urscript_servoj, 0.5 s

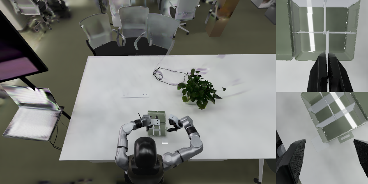R joints -91 -87 93 9 64 33 68, 262 -202 148, 1 57 -82, 82 -48 -32, 64. L joints -104 15 -88 25 -51 54 -49, 287 -64 94, -3 -25 -97, -100 7 1, 1. Camera -89 29 1192, 55 1 -83, 0 -100 -2
servoj([-1.5929, -1.5162, 1.6179, 0.1645, 1.1185, 0.5770, 1.1842]) # right
rq_move(56) # right
servoj([-1.8097, 0.2688, -1.5425, 0.4421, -0.8858, 0.9458, -0.8495]) # left
rq_move(253) # left

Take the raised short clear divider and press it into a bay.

rq_move(54) # right
servoj([-1.8126, 0.2600, -1.5422, 0.4663, -0.8812, 0.9310, -0.8619]) # left
rq_move(255) # left
